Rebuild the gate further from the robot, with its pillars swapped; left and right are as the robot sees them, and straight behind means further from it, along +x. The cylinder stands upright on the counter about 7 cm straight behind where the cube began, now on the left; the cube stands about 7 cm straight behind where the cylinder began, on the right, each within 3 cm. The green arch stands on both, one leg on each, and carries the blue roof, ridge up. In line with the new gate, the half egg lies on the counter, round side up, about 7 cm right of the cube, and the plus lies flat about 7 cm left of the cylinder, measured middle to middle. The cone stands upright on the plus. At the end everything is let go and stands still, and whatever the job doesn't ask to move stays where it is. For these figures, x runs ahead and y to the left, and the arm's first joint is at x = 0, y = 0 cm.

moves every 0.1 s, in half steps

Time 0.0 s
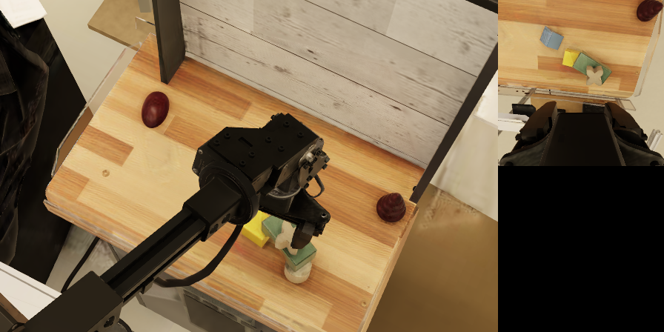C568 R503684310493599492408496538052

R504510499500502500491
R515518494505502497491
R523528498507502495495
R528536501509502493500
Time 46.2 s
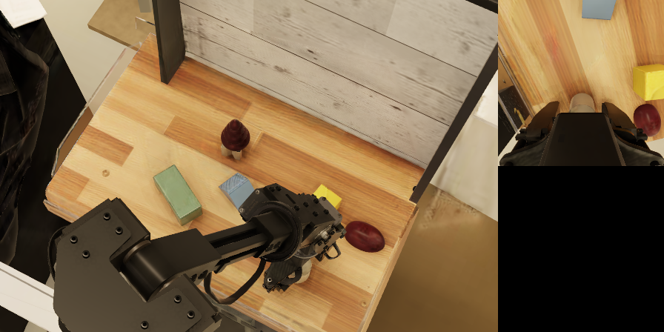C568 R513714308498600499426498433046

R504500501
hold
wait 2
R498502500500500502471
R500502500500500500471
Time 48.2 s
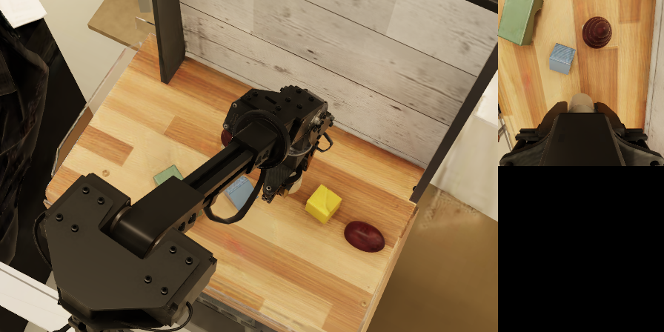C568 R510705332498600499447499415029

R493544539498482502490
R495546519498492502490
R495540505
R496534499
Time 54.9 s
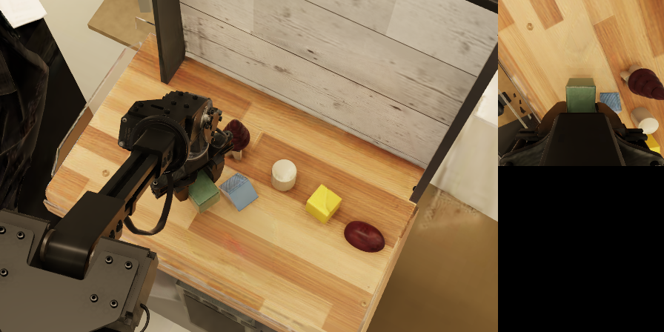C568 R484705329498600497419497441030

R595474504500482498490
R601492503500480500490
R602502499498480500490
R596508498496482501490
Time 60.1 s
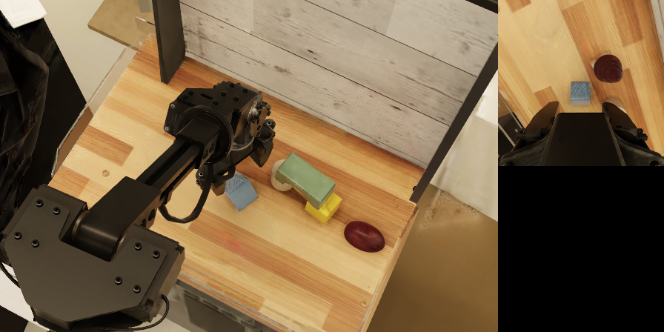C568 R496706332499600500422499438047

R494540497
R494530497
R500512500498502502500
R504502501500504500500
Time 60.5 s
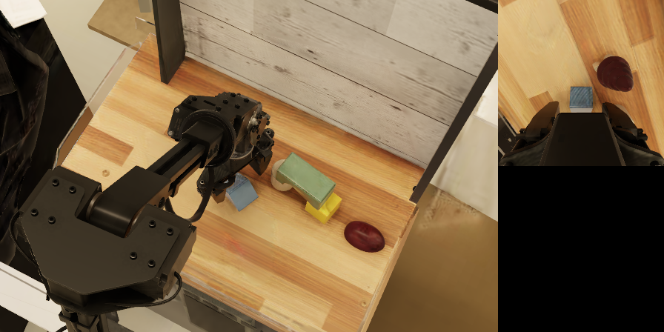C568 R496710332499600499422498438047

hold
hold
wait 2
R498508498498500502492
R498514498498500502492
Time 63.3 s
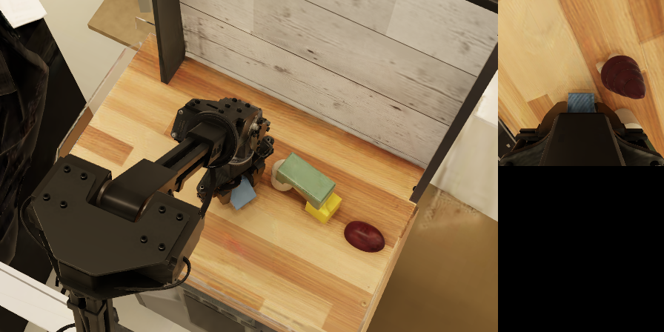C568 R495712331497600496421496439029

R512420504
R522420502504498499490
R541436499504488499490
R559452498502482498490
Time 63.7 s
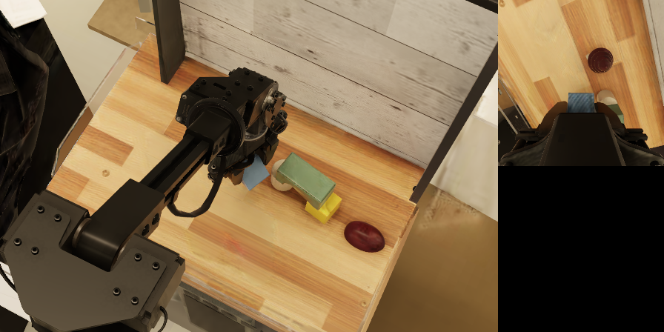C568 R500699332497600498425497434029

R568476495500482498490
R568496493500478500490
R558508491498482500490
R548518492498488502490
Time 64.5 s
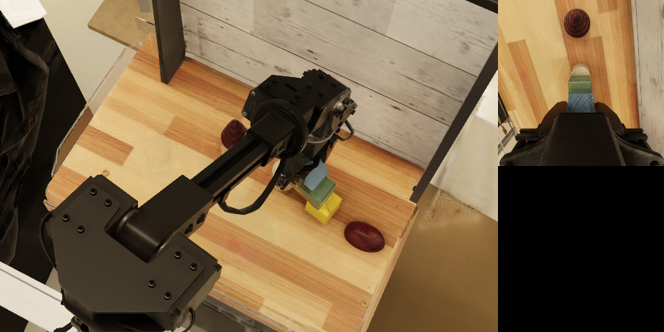C568 R515698332498600499435498424029

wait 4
R503504494
R504508490498498500490
R503512492
R499520496498498502490
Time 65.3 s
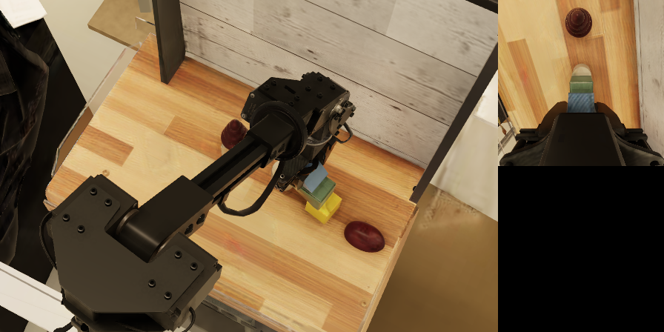C568 R515700331498600499436498423029

R499520496
R500518498
R500512498
R500508498
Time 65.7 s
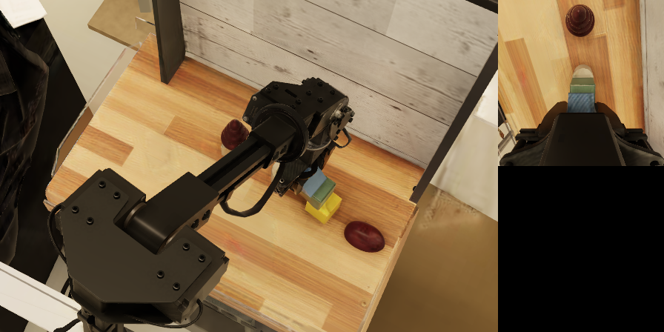C568 R515702331497600498436497423029

R500502502
R501498506502496498490
R499500504
hold
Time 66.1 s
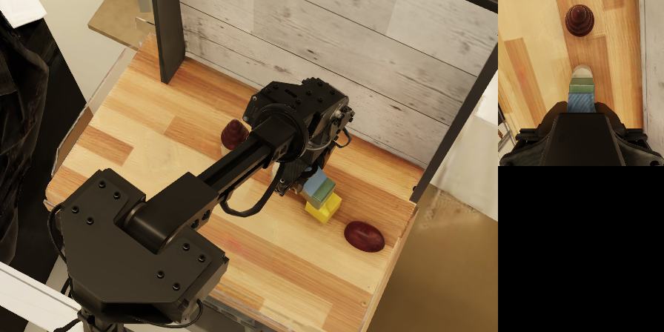C568 R515702331498600499437498423029

hold
hold
R502500500500500498520
R502500500500500500520
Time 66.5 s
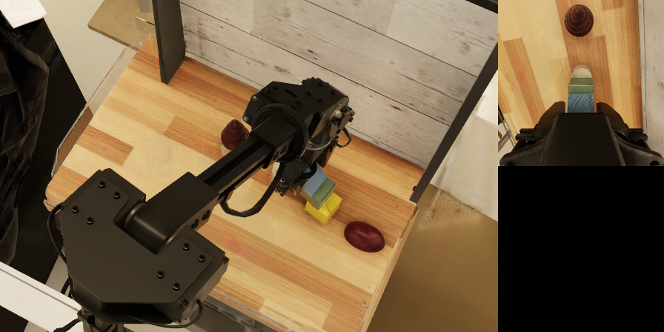C568 R515702331498600499437498423040

R500500500500500500513
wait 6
R503480505502500498500
R505460507503498496500
R500442498
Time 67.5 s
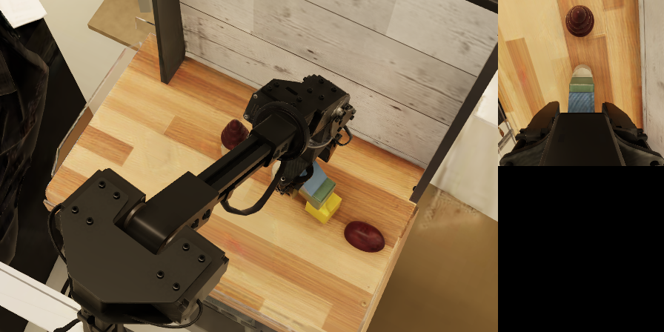C568 R515700331497600498437496423046

R499430492502500498500
R498428486
R497434481503502496500
R498458488
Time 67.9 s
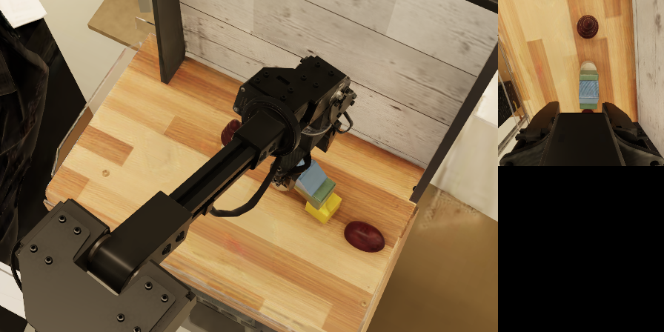C568 R513689329497600499437497422046

R501476494
R499494496498500500500
R494502497498498502500
R496500497
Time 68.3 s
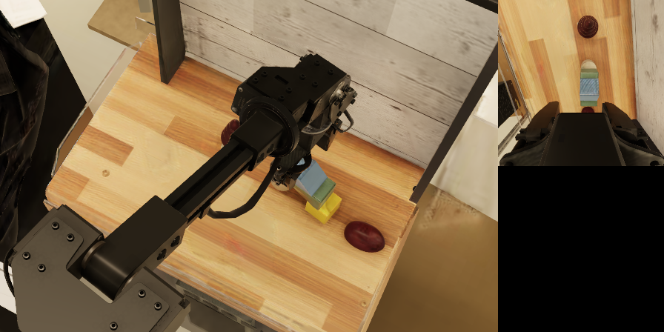C568 R513687329497600499437497422046

hold
R498498498
R499498496
R500496498
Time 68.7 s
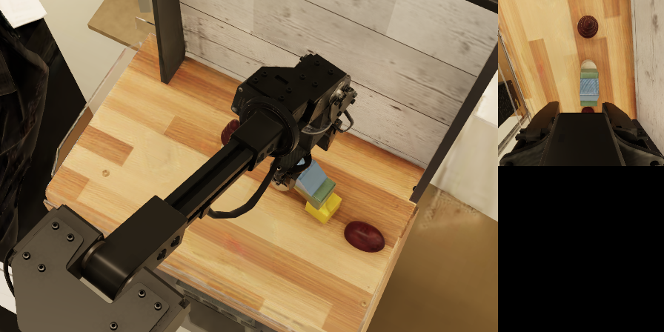C568 R513687329497600499437497422046

R500496498
R498496498
R498496498
R500496500
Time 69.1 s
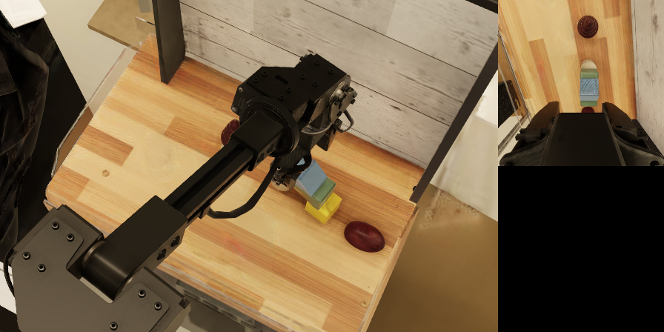C568 R513687329497600499437497422046

R500496498
R498496498
R498496498
R500496498
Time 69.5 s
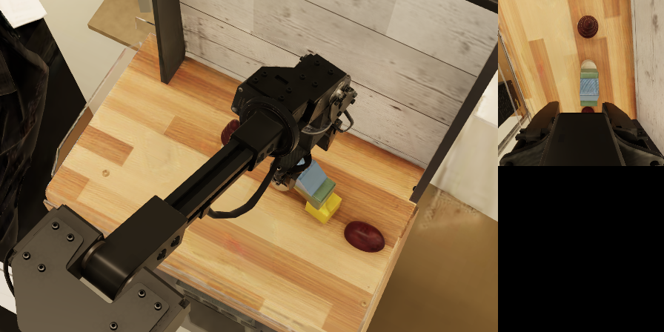C568 R513687329497600499437497422046

R500496498
R498496498
R498496498
R500496500
R500496498
R498496498
R498496498
R500496498
R500496498
R498496498
R498496498
R500496500
R500496498
R498496498
R498496498
R500496498
R500496498
R498496498
R498496498
R500496500
R500496498
R498496498
done
